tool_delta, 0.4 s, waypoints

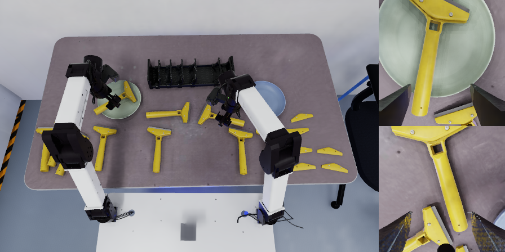R 165 869 371, 1 100 1, 56 -1 83, 65. L -329 851 432, 1 99 12, 77 7 -64, 66. Camera 964, 0 94 35, 100 0 0

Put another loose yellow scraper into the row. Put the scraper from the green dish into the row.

R531509502502502463505 L533483505503490524505
